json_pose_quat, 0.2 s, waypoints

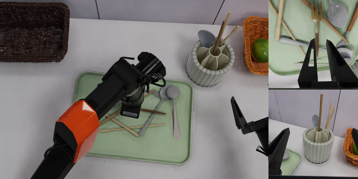R 314 -249 235, 92 38 7, 38 -93 1, 96. L 326 33 65, 7 -10 -99, 98 -16 8, 17. Camera 71 27 925, 33 2 -94, 5 -100 0
{"right": {"position": [0.314, -0.249, 0.235], "rotation": [0.136, -0.668, -0.136, -0.719], "gripper": 0.096}, "left": {"position": [0.326, 0.033, 0.065], "rotation": [0.059, 0.763, 0.644, -0.006], "gripper": 0.017}}

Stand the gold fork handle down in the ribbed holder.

{"left": {"position": [0.326, 0.034, 0.064], "rotation": [0.059, 0.762, 0.645, -0.006]}}
